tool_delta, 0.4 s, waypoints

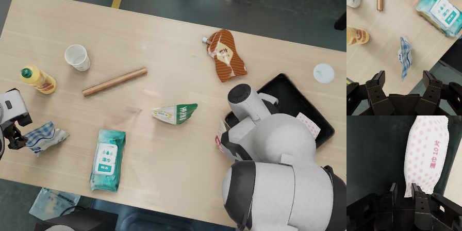R 330 1265 150, 46 84 -30, 70 -55 -46, 26. L -433 1026 157, 0 100 0, 44 0 -90, 66. Camera 1300, 0 98 19, 100 0 0

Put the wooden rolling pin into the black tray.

R504516428504498504501 L500500500500500500500
